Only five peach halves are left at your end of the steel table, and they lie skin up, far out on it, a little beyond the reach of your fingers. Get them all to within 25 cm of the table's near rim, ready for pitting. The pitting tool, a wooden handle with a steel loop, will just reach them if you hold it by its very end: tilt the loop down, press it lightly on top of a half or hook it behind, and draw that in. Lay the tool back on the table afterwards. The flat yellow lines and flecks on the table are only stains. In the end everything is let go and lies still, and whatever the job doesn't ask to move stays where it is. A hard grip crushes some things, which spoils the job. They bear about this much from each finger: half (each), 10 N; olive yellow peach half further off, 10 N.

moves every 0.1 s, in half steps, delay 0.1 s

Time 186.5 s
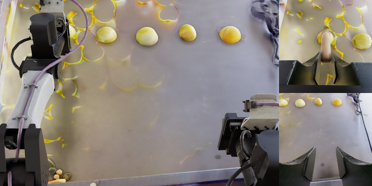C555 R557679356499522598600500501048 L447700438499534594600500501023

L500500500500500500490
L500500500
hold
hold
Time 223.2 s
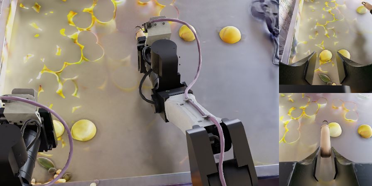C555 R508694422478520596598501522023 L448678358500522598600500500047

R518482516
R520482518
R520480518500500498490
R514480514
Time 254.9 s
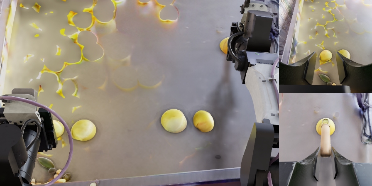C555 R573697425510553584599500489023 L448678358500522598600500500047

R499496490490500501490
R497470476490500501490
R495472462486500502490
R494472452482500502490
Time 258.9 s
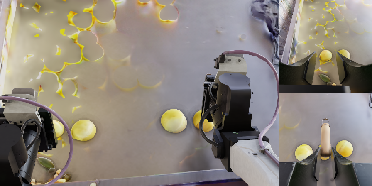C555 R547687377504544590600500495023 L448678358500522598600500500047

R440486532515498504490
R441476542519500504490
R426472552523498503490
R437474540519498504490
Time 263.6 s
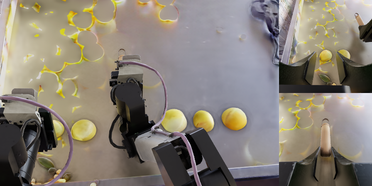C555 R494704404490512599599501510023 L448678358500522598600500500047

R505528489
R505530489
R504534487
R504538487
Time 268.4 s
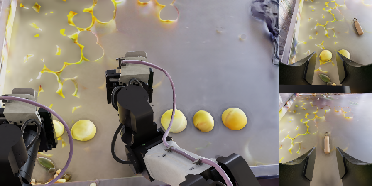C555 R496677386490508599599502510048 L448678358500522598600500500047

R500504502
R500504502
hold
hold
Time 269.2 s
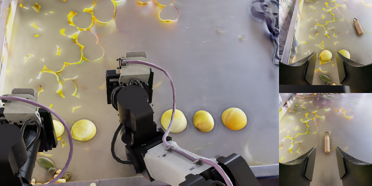C555 R496677386490508599599503510048 L448678358500522598600500500047

hold
hold
hold
hold
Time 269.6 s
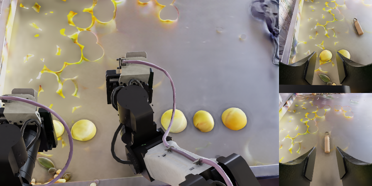C555 R496677386490508599599503510048 L448678358500522598600500500047

hold
hold
hold
hold
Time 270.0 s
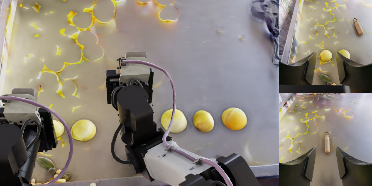C555 R496677386490508599599503510048 L448678358500522598600500500047

done
